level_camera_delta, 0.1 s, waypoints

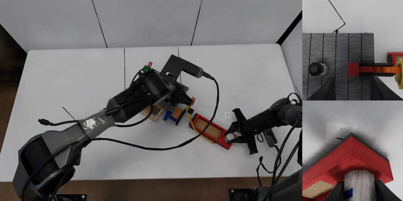R 275 815 228, -49 87 -11, 21 0 -98, 27. L 51 623 331, 27 86 43, 84 1 -54, 32. Camera 861, -2 90 43, 100 2 0

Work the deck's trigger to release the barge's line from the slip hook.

R500501500500502500473 L500501499500500500501
